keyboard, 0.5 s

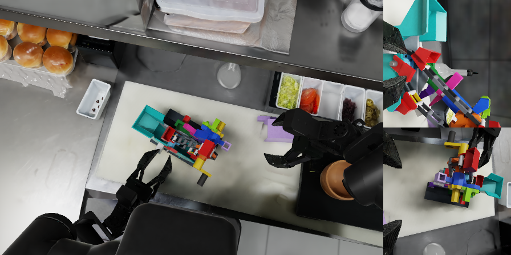R 205 829 170, -49 85 17, 31 -1 95, 81. L -89 980 153, 49 27 83, 86 -2 -50, 37. Camera 1110, 0 97 24, 100 0 0

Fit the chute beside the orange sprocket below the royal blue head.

R> x1 L> a5 r3 s7
